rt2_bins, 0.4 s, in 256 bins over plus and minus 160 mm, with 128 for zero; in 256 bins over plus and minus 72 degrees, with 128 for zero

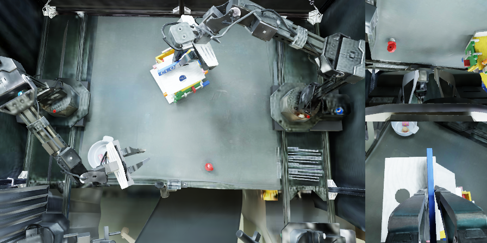R 33 6 375, -30 62 -73, 88 47 3, 7. L -216 111 176, 34 -70 -62, 91 41 3, 22. Camera -267 -11 1064, 19 0 -98, 2 -100 1

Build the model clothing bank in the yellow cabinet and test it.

0 162 127 123 129 130 130 255 128 128 128 128 128 128 166
